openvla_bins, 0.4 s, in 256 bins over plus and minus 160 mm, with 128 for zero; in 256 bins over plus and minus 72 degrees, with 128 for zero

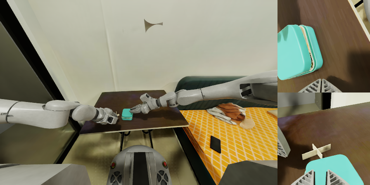R -62 152 655, -81 33 48, 28 -49 82, 15. L -180 210 633, 24 39 89, -33 89 -30, 0. Base. Camera 580, 1 -85 -52

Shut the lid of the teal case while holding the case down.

146 106 112 129 128 128 31 128 128 128 128 128 128 0 128 128 128
